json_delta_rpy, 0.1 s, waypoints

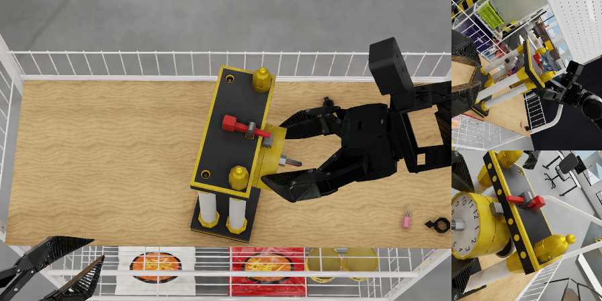R 554 -15 159, -2 90 -43, 88 -19 -44, 81. L 423 194 186, 62 -76 -20, -75 -50 -43, 20. Camera 238 30 1025, 35 0 -94, 1 -100 0

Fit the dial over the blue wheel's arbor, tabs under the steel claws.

{"right": {"position": {"x": 0.7, "y": 0.1, "z": 0.7}, "rotation": {"roll": -0.2, "pitch": -0.7, "yaw": -0.2}, "grip": 0.42}, "left": {"position": {"x": 0.7, "y": 0.4, "z": 0.1}, "rotation": {"roll": -0.3, "pitch": -0.2, "yaw": -0.4}}}
